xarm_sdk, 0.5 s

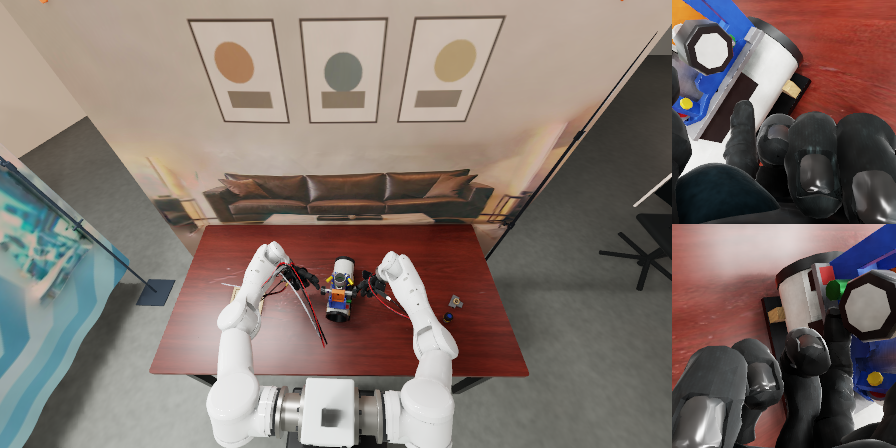R 451 -71 172, -57 82 -2, -5 -1 100, 32, tips -56 -131 168, -27 -169 162, -30 -151 102, -14 -149 95, -2 -130 70. L 488 98 164, -43 -90 0, 3 -1 -100, 47, tips -36 128 203, -18 176 195, -1 133 118, 2 131 100, 14 126 83. Camera -71 -30 1282, 63 4 -77, 4 -100 -2
right.set_servo_cartesian([451.4, -71.1, 172.0, 91.2, 2.3, -145.3])
right.set_gripper_position(287)
right.move_thumb(-55.8, -130.6, 167.9)
right.move_index(-26.7, -169.3, 162.0)
right.move_middle(-30.2, -150.7, 101.8)
right.move_ring(-13.8, -149.1, 95.1)
right.move_little(-2.5, -130.1, 69.8)
left.set_servo_cartesian([487.8, 97.6, 164.3, -90.0, 1.7, 154.6])
left.set_gripper_position(428)
left.move_thumb(-36.5, 128.4, 203.1)
left.move_index(-17.6, 175.6, 194.8)
left.move_middle(-0.9, 133.1, 117.8)
left.move_ring(2.3, 131.3, 99.7)
left.move_little(14.2, 125.9, 83.2)

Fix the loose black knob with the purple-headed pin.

right.set_servo_cartesian([451.4, -71.1, 172.1, 91.2, 2.4, -145.3])
right.set_gripper_position(222)
right.move_thumb(-56.1, -131.2, 167.8)
right.move_little(-2.6, -130.1, 69.5)
left.set_servo_cartesian([509.4, 151.0, 150.7, -108.5, 5.0, 152.4])
left.set_gripper_position(449)
left.move_thumb(-35.6, 129.0, 203.0)
left.move_index(-17.0, 174.7, 194.5)
left.move_ring(2.2, 131.4, 99.6)
left.move_little(14.3, 125.8, 83.4)
